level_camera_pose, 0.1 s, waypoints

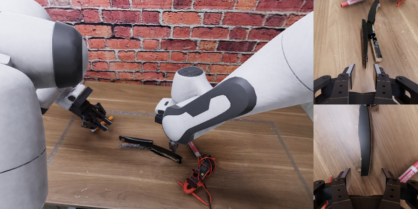R 97 591 424, 0 100 0, 44 0 90, 45. L -201 608 530, 75 64 -18, -23 0 -97, 28. Camera 701, 2 67 74, 100 -3 0
R524648356500600500544500590045 L450652382575564482477500403028

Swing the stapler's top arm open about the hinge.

done
